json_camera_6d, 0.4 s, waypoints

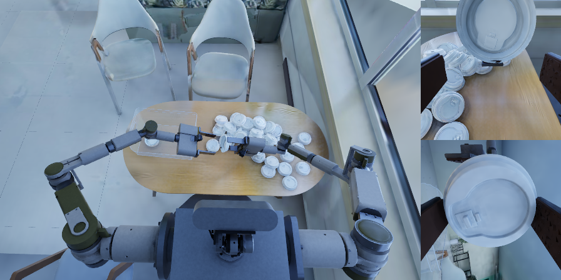R 76 17 1122, -95 -14 -29, 32 -41 -85, 75. L 11 21 1132, 94 17 29, -3 90 -43, 84. Camera 1268, -1 -43 -90
{"right": {"position": [0.076, 0.017, 1.122], "rotation": [0.004, 0.900, -0.435, 0.319, -0.413, -0.853], "gripper": 0.075}, "left": {"position": [0.011, 0.021, 1.132], "rotation": [0.334, -0.402, -0.853, -0.025, 0.901, -0.434], "gripper": 0.084}}

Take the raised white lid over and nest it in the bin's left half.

{"right": {"position": [0.070, 0.013, 1.112], "rotation": [-0.003, 0.909, -0.417, 0.351, -0.390, -0.851], "gripper": 0.035}, "left": {"position": [0.019, 0.017, 1.123], "rotation": [0.333, -0.398, -0.855, -0.022, 0.903, -0.429], "gripper": 0.084}}
